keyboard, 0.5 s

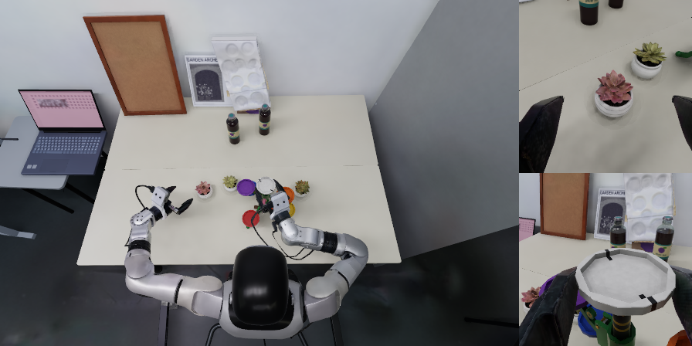R 24 796 345, -43 2 90, 90 3 43, 61. L -276 898 357, 58 35 73, 80 -8 -59, 81. Camera 1030, 0 90 44, 100 -1 0

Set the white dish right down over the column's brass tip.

R> a1 e17 x41
